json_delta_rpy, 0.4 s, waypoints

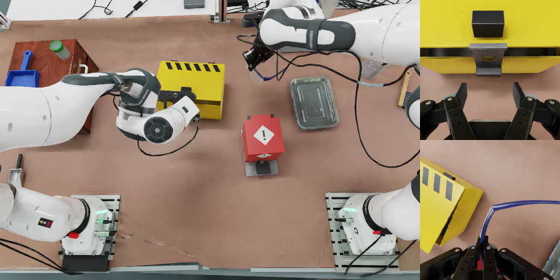R 534 -124 206, -10 25 -96, 34 -90 -27, 8. L 368 138 162, 53 -6 -84, -11 -99 0, 66. Camera -39 5 1038, 32 4 -95, -1 -100 -5

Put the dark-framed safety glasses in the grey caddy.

{"right": {"position": {"x": 0.1, "y": 0.1, "z": -0.2}, "grip": 0.00}, "left": {"position": {"x": 18.0, "y": 0.1, "z": -26.1}, "rotation": {"roll": -0.4, "pitch": -2.9, "yaw": 0.2}}}
